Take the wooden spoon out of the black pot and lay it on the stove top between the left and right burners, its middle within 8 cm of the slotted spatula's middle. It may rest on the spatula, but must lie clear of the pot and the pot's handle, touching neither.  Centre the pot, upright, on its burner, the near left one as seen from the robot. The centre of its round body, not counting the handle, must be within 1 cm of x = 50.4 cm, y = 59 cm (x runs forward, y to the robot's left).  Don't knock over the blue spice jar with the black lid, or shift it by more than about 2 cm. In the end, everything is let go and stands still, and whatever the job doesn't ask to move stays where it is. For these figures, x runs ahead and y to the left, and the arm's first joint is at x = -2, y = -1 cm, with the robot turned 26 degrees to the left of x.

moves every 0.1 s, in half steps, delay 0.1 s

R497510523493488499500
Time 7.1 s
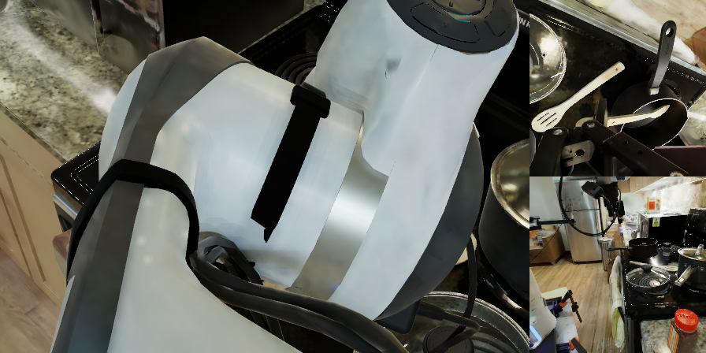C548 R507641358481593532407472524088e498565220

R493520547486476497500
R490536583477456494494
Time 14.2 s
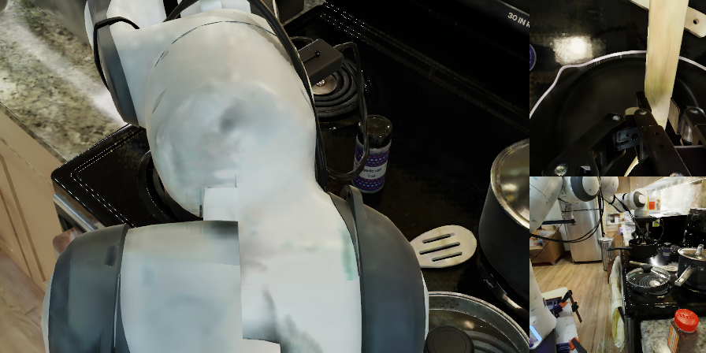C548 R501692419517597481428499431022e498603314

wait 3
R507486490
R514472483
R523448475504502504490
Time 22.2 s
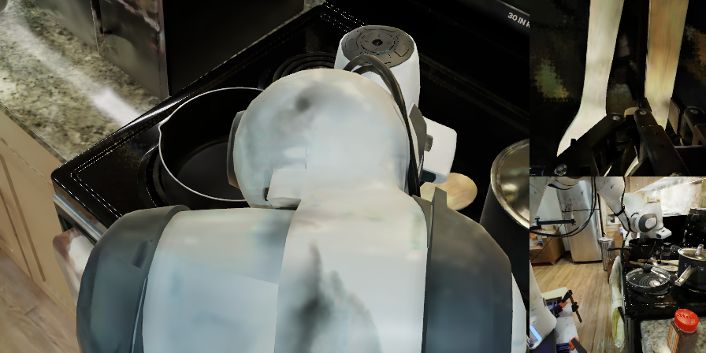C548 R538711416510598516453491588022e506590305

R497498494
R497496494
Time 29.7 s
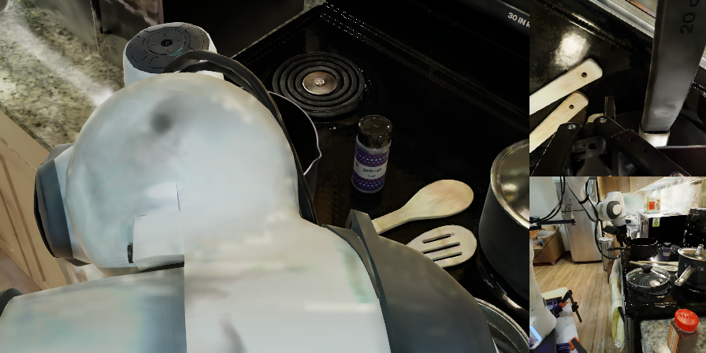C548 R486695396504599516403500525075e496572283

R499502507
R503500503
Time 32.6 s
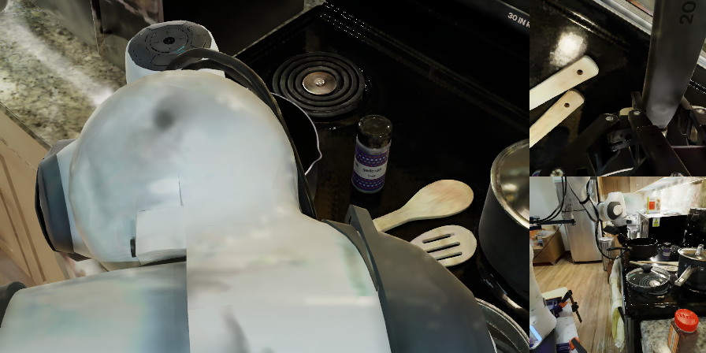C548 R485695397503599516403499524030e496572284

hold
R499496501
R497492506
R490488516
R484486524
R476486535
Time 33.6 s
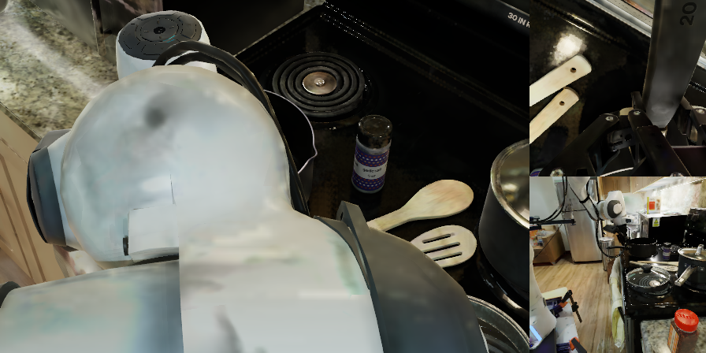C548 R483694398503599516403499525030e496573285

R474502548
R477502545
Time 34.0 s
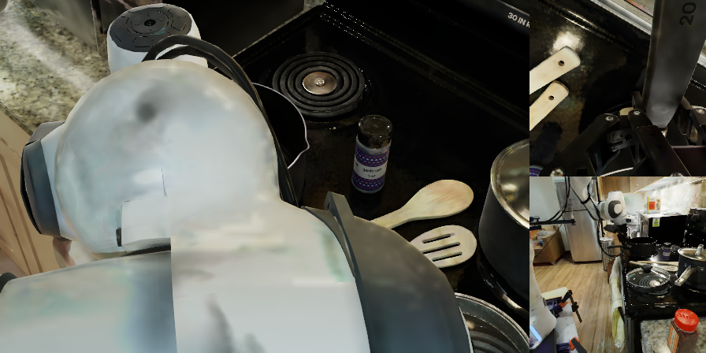C548 R481694401503599516403499525030e495574287

R483506537
R483506534
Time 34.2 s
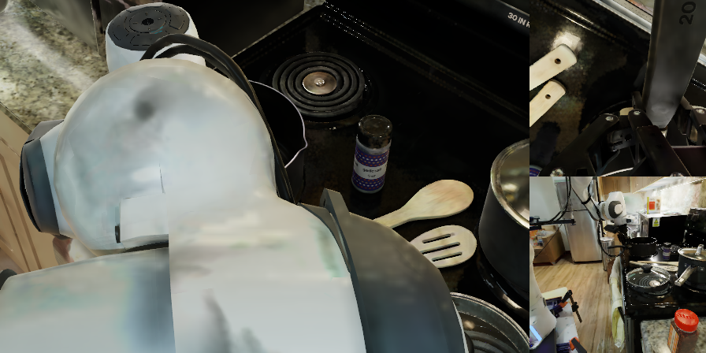C548 R480694402503599516403499525030e494575288

R486504531
R487502530
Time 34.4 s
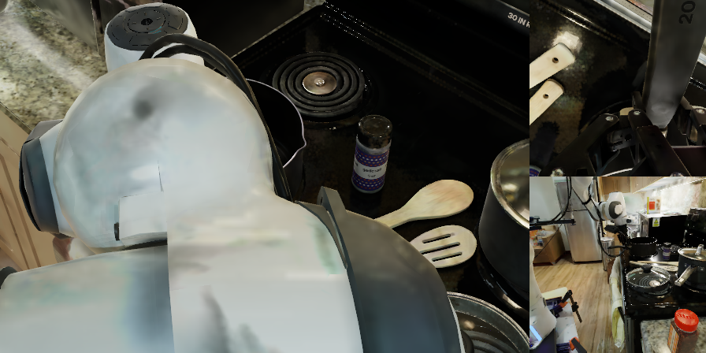C548 R480695403503599516403499525030e494575289

R487502527
R487502527
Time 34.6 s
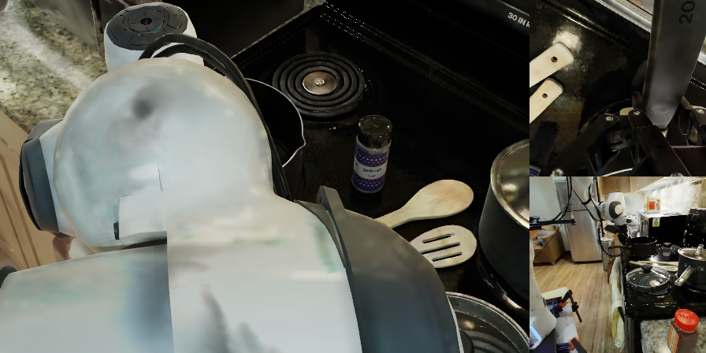C548 R480695403503599516403499525030e494576289

R489502523
R493502518
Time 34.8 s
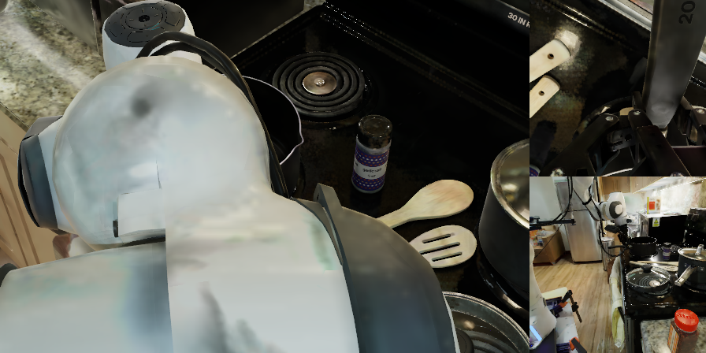C548 R479695404503599516403499525030e494576290

R497502511
R501502504
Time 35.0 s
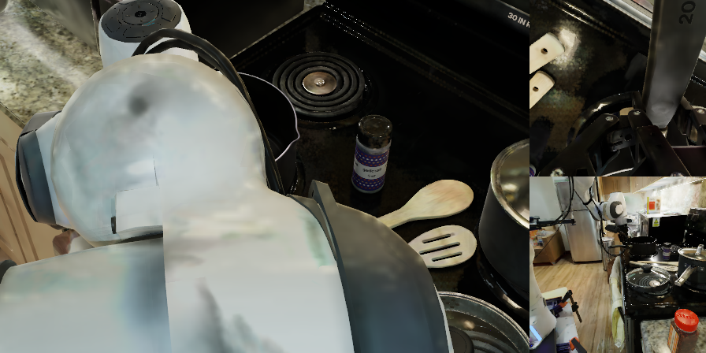C548 R478695406503599516403499525030e494577291

hold
R504502496
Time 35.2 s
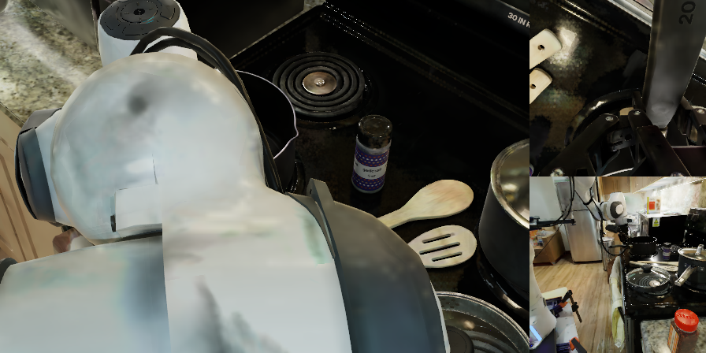C548 R478695407503599517403499525030e493577291

R503502494
R503502494
R503502494
R503502494
R503502494
R503502494
R503502494
R503502494
R503502494
R503502494
R503502494
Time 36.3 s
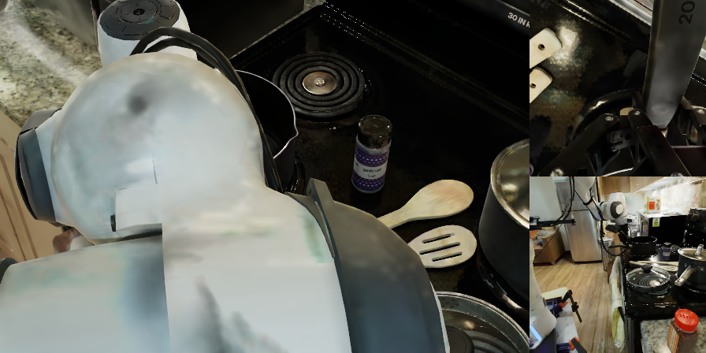C548 R478695407503599516403499524030e493577291

R501502496
R501502496
R501500496
R501500496
R501500496500498500526
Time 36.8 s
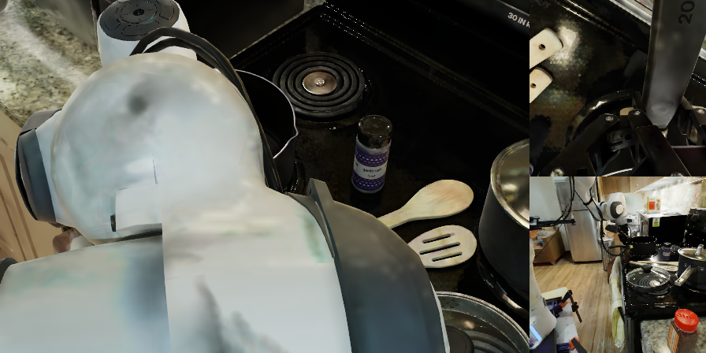C548 R478695407503599516403499524030e493577291

R501500496500498500526
R501500496500500500526
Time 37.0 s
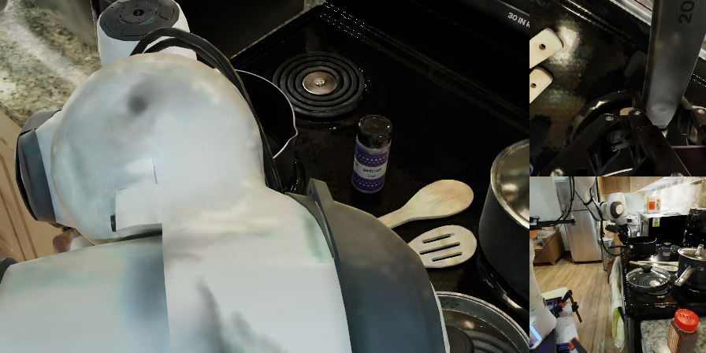C548 R478696406504599516403500523039e493577291

R500494503501500501517
R500488508503500500507
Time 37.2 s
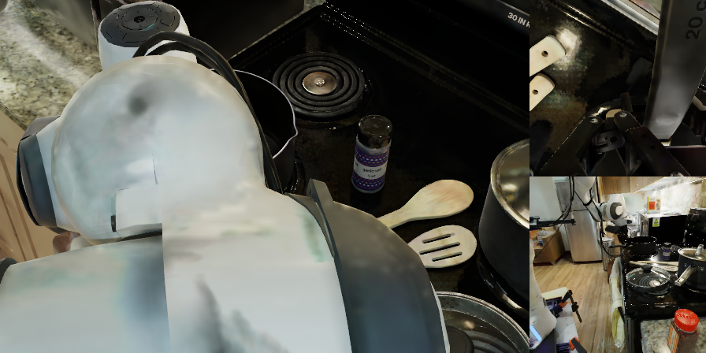C548 R479697405504599515403500523053e493577291

R499488510
R499490510
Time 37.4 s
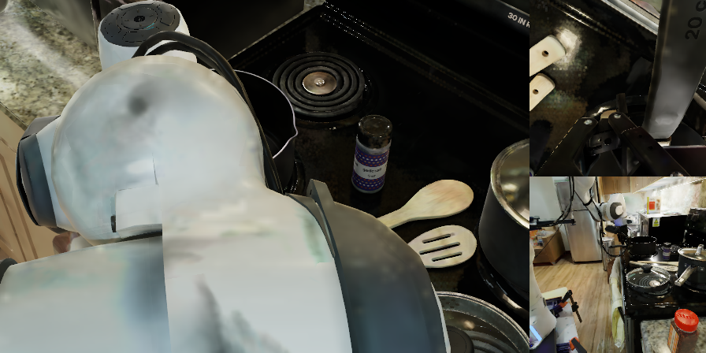C548 R479696405504599515403500523056e494577291

R500494508
R500498506
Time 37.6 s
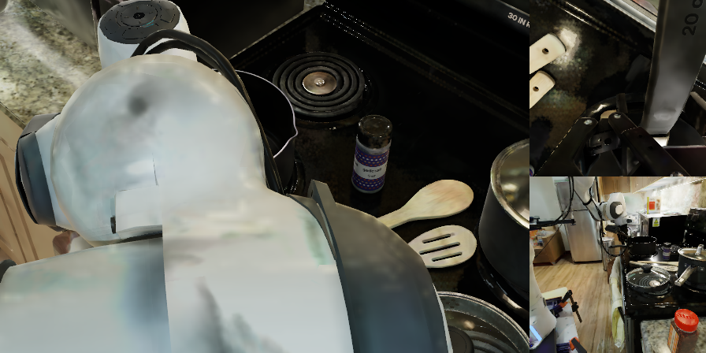C548 R479695405503599516403500523056e494577291

R500500506
R500502506
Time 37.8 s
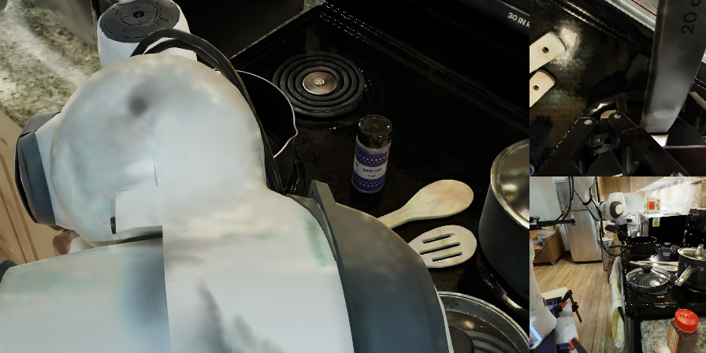C548 R479695405504599516403500523056e494577291

R500502506
R500480506500500500509
R500456506500500500509
R500420503500500500517
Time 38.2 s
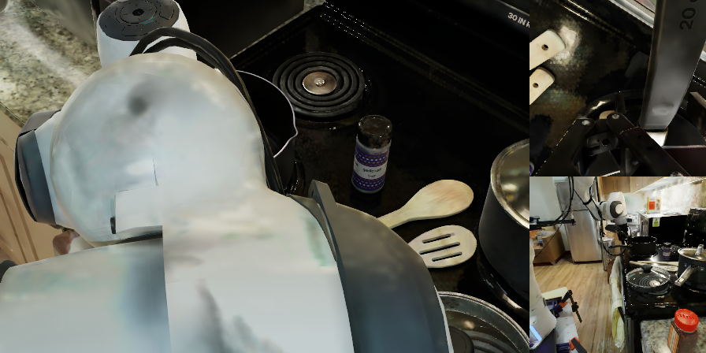C548 R478694406503598517403499523062e494577290

R503390497500500500510
R503364494503500497514
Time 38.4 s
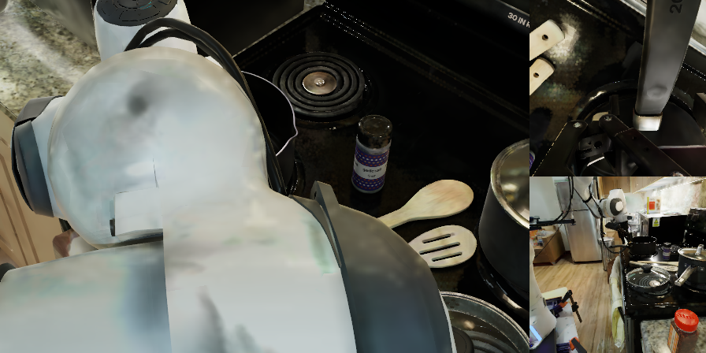C548 R478687408503598518403499523077e494575288

R503350494506500497506
R501354493507500496510
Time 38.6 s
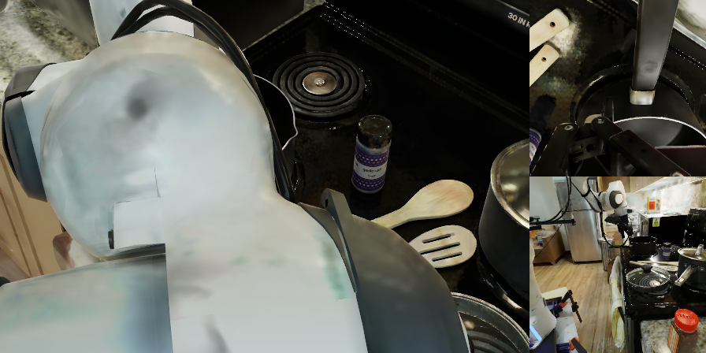C548 R479675409504598521403499523083e495573284

R500366492507502496500
R499402490504502496505
